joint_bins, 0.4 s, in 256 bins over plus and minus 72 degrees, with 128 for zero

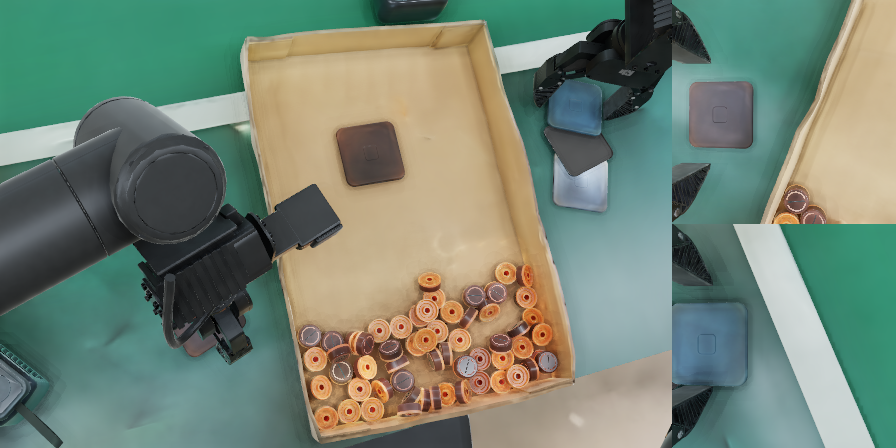R joints -72 -21 91 -24 -129 67 -36, 497 -276 9, -8 -1 -100, -18 -98 2, 87. L joints -46 53 -67 -119 107 88 50, 243 203 49, -1 0 -100, -85 -52 1, 88. Camera 146 216 859, 22 -19 -96, -5 -98 18

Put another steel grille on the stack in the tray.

128 132 131 134 130 129 133 181 128 128 128 128 128 128 128 207
